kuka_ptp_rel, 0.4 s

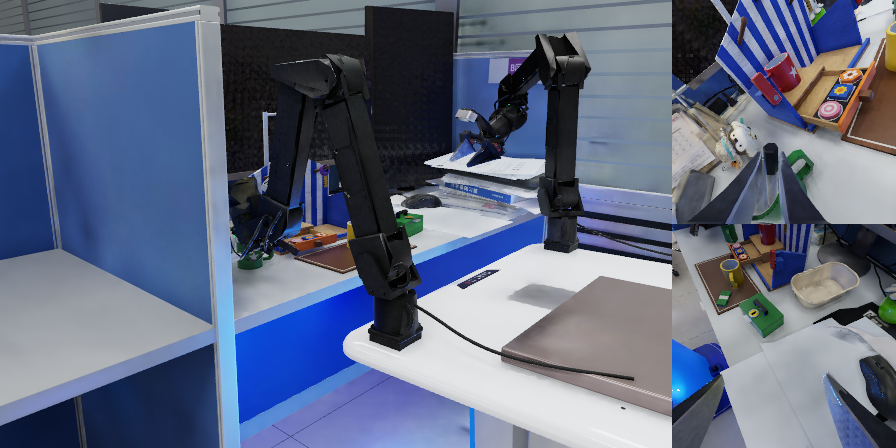R joints -40 90 68 -75 -54 -102, 285 -358 167, 43 66 -62, 84 -54 1, 87. L joints 4 107 33 54 45 50, 407 210 71, 70 -66 -27, -68 -51 -52, 16. Camera -442 910 365, 65 -71 -25, -74 -68 0

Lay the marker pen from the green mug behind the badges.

R: GRIP(87.6)
L: GRIP(1.8)
